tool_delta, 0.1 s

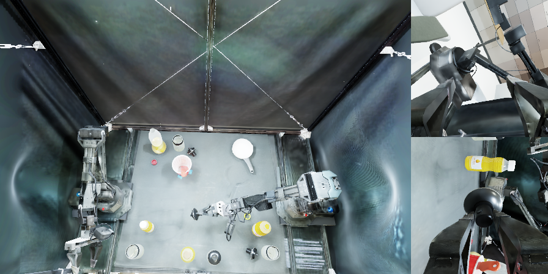R 1 1100 156, -91 38 -16, -37 -93 -7, 21. L -436 1019 -59, 11 23 -97, -40 -88 -25, 66. Camera 1250, 2 90 44, 100 -2 0

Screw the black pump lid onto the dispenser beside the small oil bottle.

R500500500500500500479 L494488499506504495501
